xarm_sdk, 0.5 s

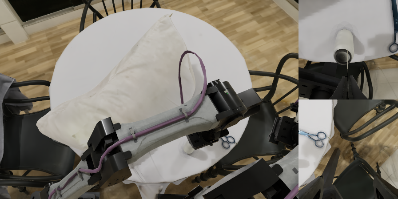R 168 -426 198, 13 -7 -99, -41 -91 1, 57. L 183 -211 150, -1 -1 -100, 38 -93 1, 0. Camera 1 -67 771, 45 1 -89, 2 -100 0
right.set_servo_cartesian([168.4, -425.6, 197.9, 179.5, -8.3, -24.3])
right.set_gripper_position(543)
left.set_servo_cartesian([183.2, -211.5, 149.8, 179.7, 0.8, 22.3])
left.set_gripper_position(4)

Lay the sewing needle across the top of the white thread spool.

right.set_servo_cartesian([168.6, -425.4, 198.0, 179.5, -8.3, -24.3])
right.set_gripper_position(549)
left.set_servo_cartesian([184.5, -209.4, 148.1, 180.2, 0.4, 22.3])
left.set_gripper_position(0)
